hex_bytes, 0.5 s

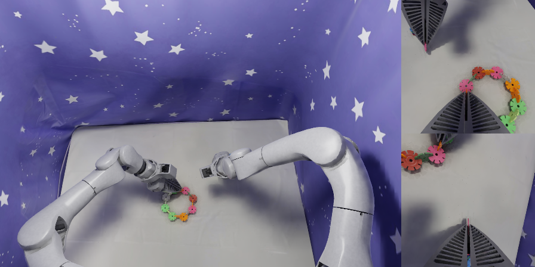R 63 1234 509, -17 91 38, -30 -41 86, 1. L -87 1242 413, 50 87 -4, -7 0 -100, 1. Camera 1281, 0 88 47, 100 0 0

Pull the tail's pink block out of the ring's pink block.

7D87D284F7E37EF80CB437FC80F80B7F87FC7FCC04
